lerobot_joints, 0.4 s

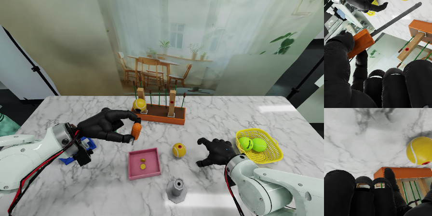R joints -45 -26 -8 -104 -3 26 -26, 406 -180 62, 11 62 -78, -98 18 0, 74, tips -25 -96 204, -16 -189 195, -10 -130 105, 7 -131 92, 23 -123 99. L joints 6 -20 32 -116 -18 -16 25, 376 65 285, -24 -92 -31, 97 -24 -4, 18, tips -17 128 205, -27 162 189, -21 130 100, -12 126 85, 11 123 92. Camera 170 -11 611, 68 0 -74, 0 -100 0
{"right_j1.pos": -44.5, "right_j2.pos": -26.2, "right_j3.pos": -7.7, "right_j4.pos": -104.4, "right_j5.pos": -2.7, "right_j6.pos": 25.8, "right_j7.pos": -25.6, "right_grip.pos": 79, "right_thumb_x.pos": -25.1, "right_thumb_y.pos": -96.0, "right_thumb_z.pos": 204.2, "right_index_x.pos": -16.0, "right_index_y.pos": -189.3, "right_index_z.pos": 195.5, "right_middle_x.pos": -9.5, "right_middle_y.pos": -130.2, "right_middle_z.pos": 105.4, "right_ring_x.pos": 6.8, "right_ring_y.pos": -130.9, "right_ring_z.pos": 92.2, "right_little_x.pos": 23.3, "right_little_y.pos": -123.1, "right_little_z.pos": 99.0, "left_j1.pos": 6.2, "left_j2.pos": -20.5, "left_j3.pos": 31.7, "left_j4.pos": -115.5, "left_j5.pos": -17.9, "left_j6.pos": -15.9, "left_j7.pos": 25.1, "left_grip.pos": 19, "left_thumb_x.pos": -17.2, "left_thumb_y.pos": 128.4, "left_thumb_z.pos": 204.8, "left_index_x.pos": -27.2, "left_index_y.pos": 161.8, "left_index_z.pos": 188.8, "left_middle_x.pos": -20.7, "left_middle_y.pos": 129.6, "left_middle_z.pos": 100.0, "left_ring_x.pos": -11.7, "left_ring_y.pos": 125.6, "left_ring_z.pos": 85.5, "left_little_x.pos": 10.8, "left_little_y.pos": 122.6, "left_little_z.pos": 92.0}

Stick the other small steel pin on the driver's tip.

{"right_j1.pos": -44.3, "right_j2.pos": -18.4, "right_j3.pos": -9.2, "right_j4.pos": -109.3, "right_j5.pos": -5.2, "right_j6.pos": 26.9, "right_j7.pos": -24.5, "right_grip.pos": 63, "right_thumb_x.pos": -15.1, "right_thumb_y.pos": -105.0, "right_thumb_z.pos": 204.2, "right_index_x.pos": -9.2, "right_index_y.pos": -179.7, "right_index_z.pos": 194.9, "right_middle_x.pos": -9.5, "right_middle_y.pos": -130.2, "right_middle_z.pos": 105.4, "right_ring_x.pos": 6.8, "right_ring_y.pos": -130.9, "right_ring_z.pos": 92.2, "right_little_x.pos": 23.3, "right_little_y.pos": -123.1, "right_little_z.pos": 99.0, "left_j1.pos": 6.2, "left_j2.pos": -20.5, "left_j3.pos": 31.7, "left_j4.pos": -115.5, "left_j5.pos": -17.9, "left_j6.pos": -15.9, "left_j7.pos": 25.1, "left_grip.pos": 0, "left_thumb_x.pos": -18.1, "left_thumb_y.pos": 128.9, "left_thumb_z.pos": 204.7, "left_index_x.pos": -27.3, "left_index_y.pos": 161.9, "left_index_z.pos": 188.8, "left_middle_x.pos": -20.7, "left_middle_y.pos": 129.6, "left_middle_z.pos": 100.0, "left_ring_x.pos": -11.7, "left_ring_y.pos": 125.7, "left_ring_z.pos": 85.5, "left_little_x.pos": 10.8, "left_little_y.pos": 122.7, "left_little_z.pos": 91.9}
